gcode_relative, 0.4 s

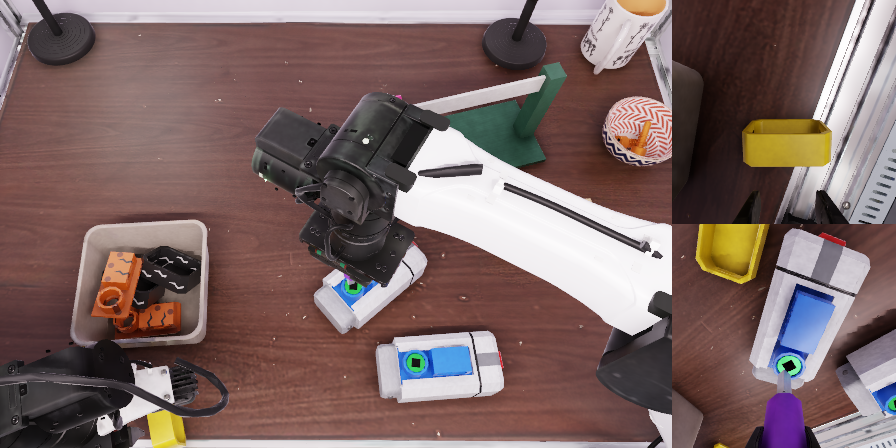R 223 -20 147, 1 2 -100, -50 -87 -2, 21. L 60 224 98, 8 -25 -97, -95 -31 0, 32. Camera 3 0 723, 43 0 -90, 0 -100 0

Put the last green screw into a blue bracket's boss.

T1 G91 G1 X1.0 Y-2.6 Z0.2 A-0.3 B-0.5 C30.0 S0.0
T2 G91 G1 X0.0 Y0.0 Z0.0 A0.0 B0.0 C0.0 S31.6
